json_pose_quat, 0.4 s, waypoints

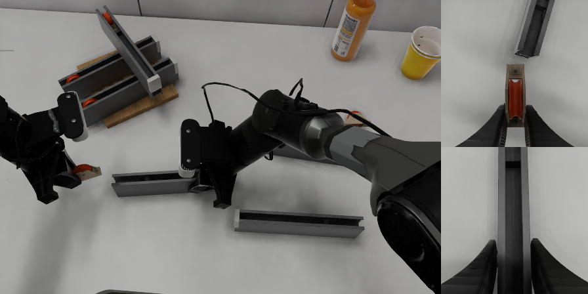R 304 47 37, -11 56 -82, 99 16 -2, 25. L 272 237 80, 2 -30 -96, -89 -44 11, 13. Camera 25 -23 687, 47 5 -88, 10 -100 0
{"right": {"position": [0.304, 0.047, 0.037], "rotation": [0.233, -0.622, -0.724, -0.186], "gripper": 0.025}, "left": {"position": [0.272, 0.237, 0.080], "rotation": [0.121, 0.843, -0.516, 0.088], "gripper": 0.013}}

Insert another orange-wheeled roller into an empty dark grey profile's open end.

{"right": {"rotation": [0.230, -0.619, -0.727, -0.189], "gripper": 0.000}, "left": {"position": [0.272, 0.234, 0.060], "rotation": [0.122, 0.845, -0.513, 0.084], "gripper": 0.000}}
